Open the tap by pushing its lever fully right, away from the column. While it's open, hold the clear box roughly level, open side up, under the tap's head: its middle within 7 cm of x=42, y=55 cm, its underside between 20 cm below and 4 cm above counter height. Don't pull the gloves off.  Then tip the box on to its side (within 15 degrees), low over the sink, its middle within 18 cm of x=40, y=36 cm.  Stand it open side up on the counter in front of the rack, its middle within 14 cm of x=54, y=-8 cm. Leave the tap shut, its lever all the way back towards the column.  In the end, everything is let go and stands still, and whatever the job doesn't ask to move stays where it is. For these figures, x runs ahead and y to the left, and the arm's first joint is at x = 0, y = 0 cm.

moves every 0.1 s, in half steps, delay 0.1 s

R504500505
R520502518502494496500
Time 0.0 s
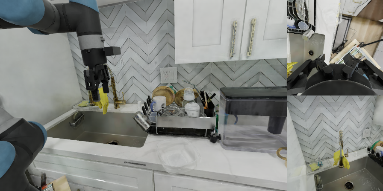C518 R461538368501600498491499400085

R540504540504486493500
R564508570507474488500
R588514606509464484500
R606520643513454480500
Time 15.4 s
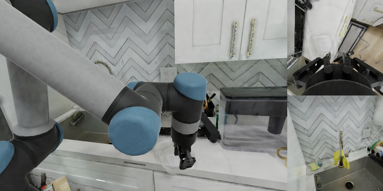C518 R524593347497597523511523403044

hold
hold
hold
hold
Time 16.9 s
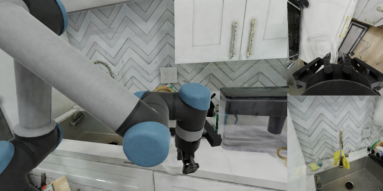C518 R528602350497597523512523403044

R512530516500496500460
R509520512500498500460
R505510507500498500460
R503506506
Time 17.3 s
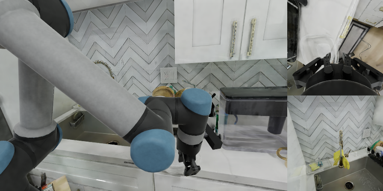C518 R529605351496597523513523404036

R503502504500498500464
R501502503500498500479
R501500503500500500484
R499500502500500500484
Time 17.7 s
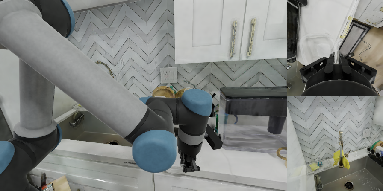C518 R529605352496597523514523404016

R499500502500500500484
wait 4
R484466505
R469430510
R436406522
R407392531
R383390538
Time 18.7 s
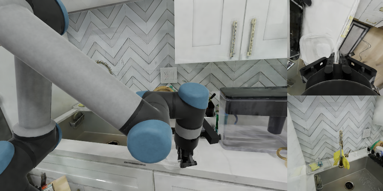C518 R525598353496597523514523404016

R368392544
R360394546
R358394547
R391420536
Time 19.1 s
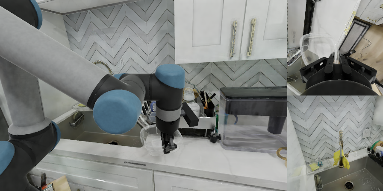C518 R509585359496597523514523404016

R390420538
R387418538
R377410542
R366404545
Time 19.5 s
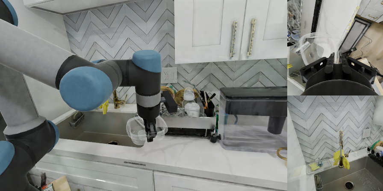C518 R496575363496597523514523404016

R360400546
R357398549
R388422537
R388422537
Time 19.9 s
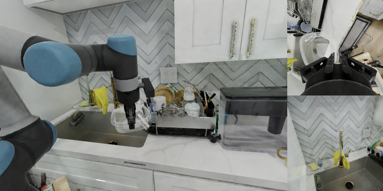C518 R480563369496597523514523404016

R386420537
R410436530
R433454522
R461470513
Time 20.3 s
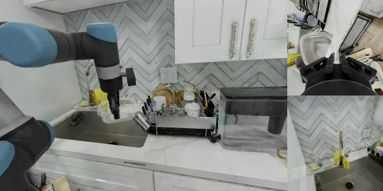C518 R468556373496597523514523404016

R480484507
R491490504
R496492503
R499494502
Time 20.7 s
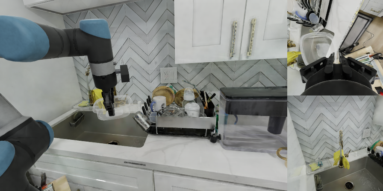C518 R465554373496597523514523404016

R500496500
hold
hold
hold
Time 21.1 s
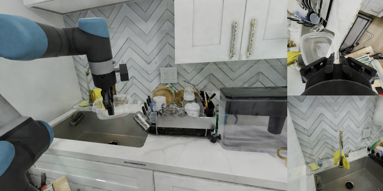C518 R465553374496597523514523404016

hold
R502504505
R498512520
R493524546497498501490
R482542579
R466560611495496502490
R444576643495496502490
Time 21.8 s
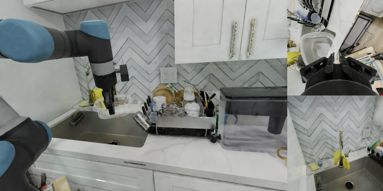C518 R464556380497597522515522404016

R418592669493496501490
R385604688494496499490
R350614701494496499490
R371590655
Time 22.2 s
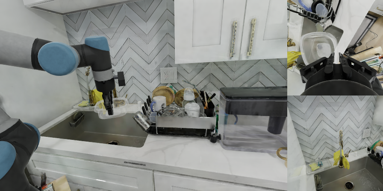C518 R455566400497598520516520403016

R343594651498496499490
R316598643
R346580609
R316586606500496500490
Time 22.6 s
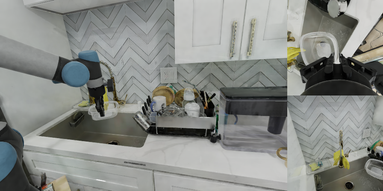C518 R436577419497598519518519404016

R292590595502496501490
R263596586
R306578562
R301576546504496502490
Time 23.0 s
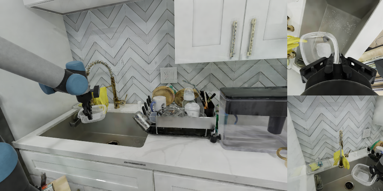C518 R412587431497598520519520404016

R307570526
R313566516504496502490
R331560505
R368548498504498502490
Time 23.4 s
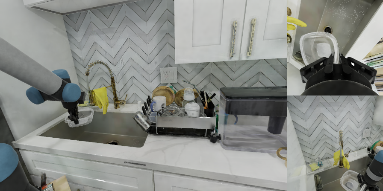C518 R390594435496598522521522405016

R412534495
R448522494
R473514494
R487510495
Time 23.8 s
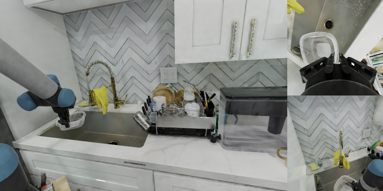C518 R380598435495597523521524405016

R494506494
R500504496
hold
R504500500
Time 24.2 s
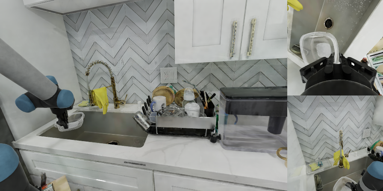C518 R379599434495597523521523405016

R504498500
R504498500
R504498502
hold
R501496503
R501496503
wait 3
R504504514
R517520544
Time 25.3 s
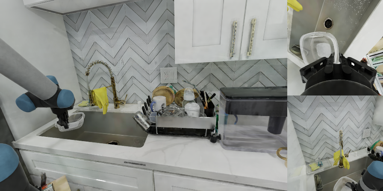C518 R380598434495597523521523405016

R539548587
R562584632
R582622666
R596656683
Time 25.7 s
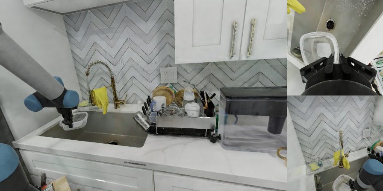C518 R385604446495597523521523405016

R577634643
R577646629
R569644607
R557626584
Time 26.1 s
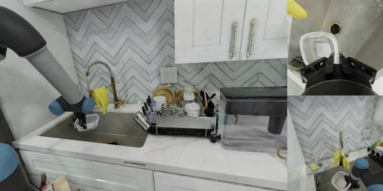C518 R395621464495597523521524405016

R542594557
R525562534
R512536516
R506522506
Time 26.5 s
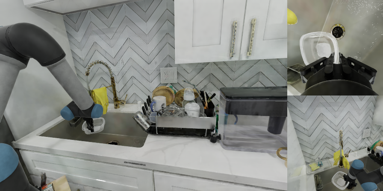C518 R400631471495597523521524405016

R502514501
R501510498
R499508497
R498504499
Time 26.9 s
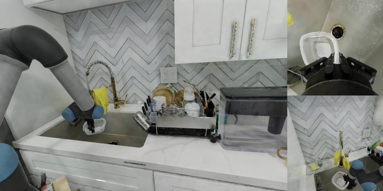C518 R400632471495597523521523405016

hold
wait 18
R502502496498500499490
R504506489492498493490
R506512476484494487490
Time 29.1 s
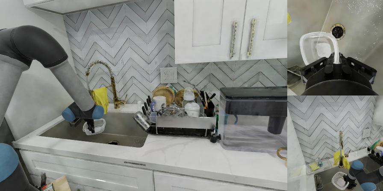C518 R400632471495597522521523405016

R511516460473488478490
R515518444463482468490
R521514429452476458490
R529502415444470448490
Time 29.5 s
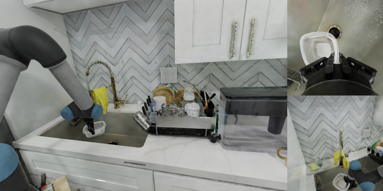C518 R401634466504599511527509404016

R535486407434462441490
R541466406428454435490
R544440408424448431490
R544416419421440427490
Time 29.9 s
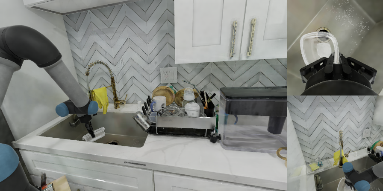C518 R405633455529595486540475412016

R543390435421436424490
R539370455421430424490
R532354479422428425490
R522344501425426429490
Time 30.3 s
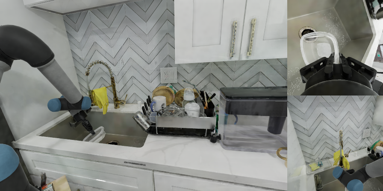C518 R411620447562573471546436439016

R509342521430428432490
R498348537436430437490
R487360548442436443490
R481378551451444452490
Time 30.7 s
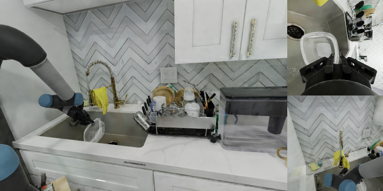C518 R412601449586544476538411474016

R477402549459454462490
R479428539472466473490
R486454526482478483490
R490474515490488490490
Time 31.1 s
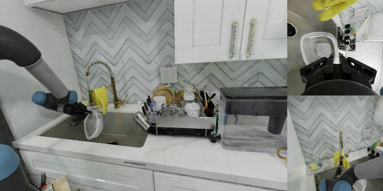C518 R410590455595527487527404494016

R495486509494494494490
R498494504
hold
hold
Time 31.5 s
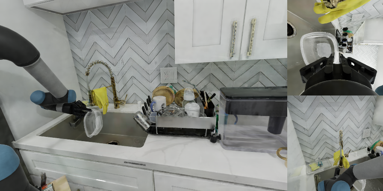C518 R409588456596525489525403497016

hold
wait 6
R507500495501502503490
R529492481502510505490
R561482460505524512490
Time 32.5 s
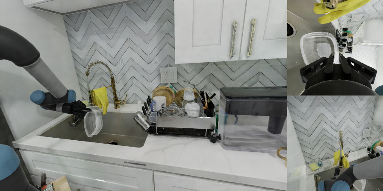C518 R409588456596525488525403497016

R599466432507540520490
R634452398513556530490
R659440364518570537490
R672434332525584546490
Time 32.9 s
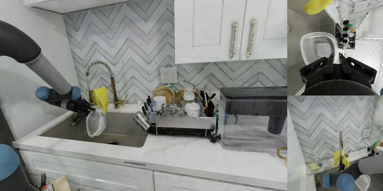C518 R422585447590534473532406489016

R634446361521568537490
R629446341528574541490
R618444323535580544490
R612440297545592550490
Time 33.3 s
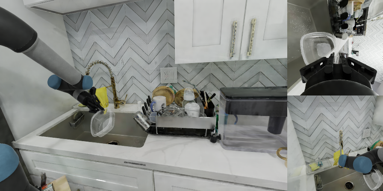C518 R440578429571552452541415468016

R600436281557602554490
R578436280567606553490
R553436292576606549490
R530436313583602544490
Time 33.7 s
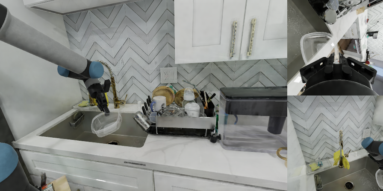C518 R452570403533576445536435433016

R514438339588598535490
R503438367591592525490
R497438393590584515490
R497440418588578505490
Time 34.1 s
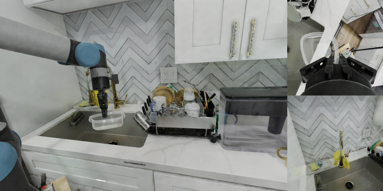C518 R454563384502595469509469405016

R499442440582570497490
R503444458576560491490
R507448470567552487490
R509456480556542485490
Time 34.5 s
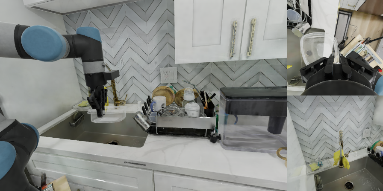C518 R454556376499600503481502402016

R510464485543534485490
R508474490532524488490
R506484494518516492490
R502490496512508495490
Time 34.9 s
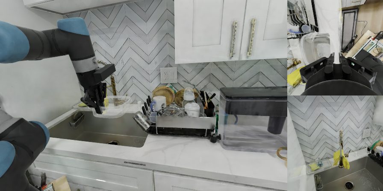C518 R455551375506598520469521407016

R501496498505504498490
hold
hold
hold
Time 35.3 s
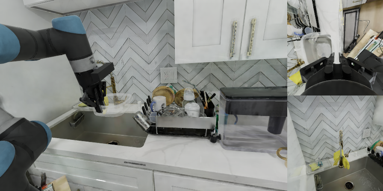C518 R455551375507597522467523408016

hold
R507504499
R535512499
R577526497500498500490
R626548494500496500490
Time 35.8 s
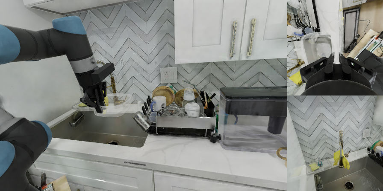C518 R457552375507597522467523408016

R673572488500494500490
R708602482498492499490
R729634473498492499490
R681614479498494499490
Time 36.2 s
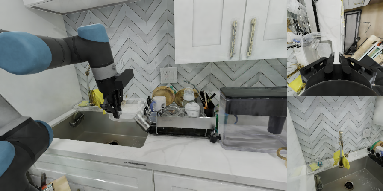C518 R478561373506597522470523408016

R680636471500492500490
R671652467500492500490
R670672461500492500490
R656680461501492498490
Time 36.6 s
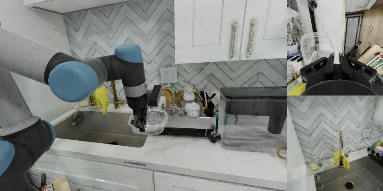C518 R499578370506597522472523407016

R630668462501494498490
R596634471
R562592479
R536554488
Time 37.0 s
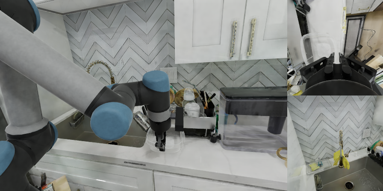C518 R514596365506597523475523406016

R521528495
R513514498
R509506500
R506504501
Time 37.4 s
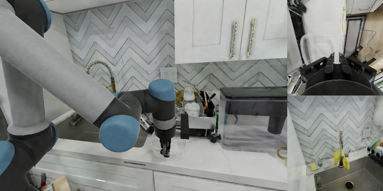C518 R516600365506597523475524406016

R504502500
hold
hold
hold
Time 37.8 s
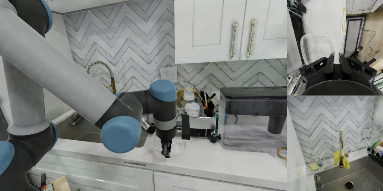C518 R516600365506597523475524406016

R500512500
R499524502
R499534502
R497536501
R496528500499500502519
R496518500499500502519
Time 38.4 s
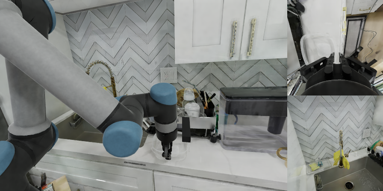C518 R517603365506597523475524406016

R495512502499500502519
R495506502499500502519
R495504502500500500518
R496502500
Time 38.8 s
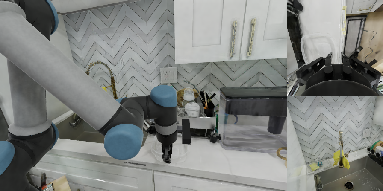C518 R517605365506597522475523406035

R496502500
hold
hold
hold
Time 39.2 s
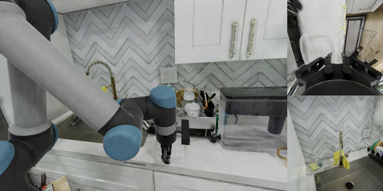C518 R516605365506597522475523406035

hold
R503496499
R503496499
R499454490
R496412482
R472384493499492497500
R448370508498484495500
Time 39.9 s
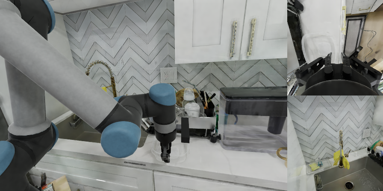C518 R516599364506597522475523406035

R419372531499476490500
R398380549498470487500
R381386562499464486500
R372392571500462484500
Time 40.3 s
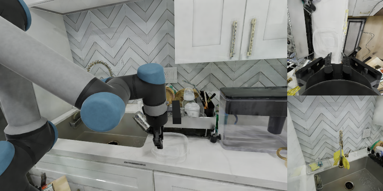C518 R506584367508597523486523404035

R398420556500470488500
R397422558500470488500
R395420558498470487500
R385412564499466486500
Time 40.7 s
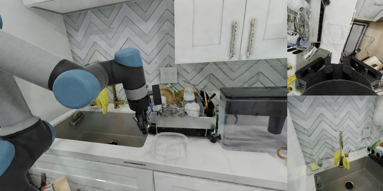C518 R493573375510597524500524403035

R375404570500464484500
R401426555500470488500
R429450538499480493500
R458472522498488495500
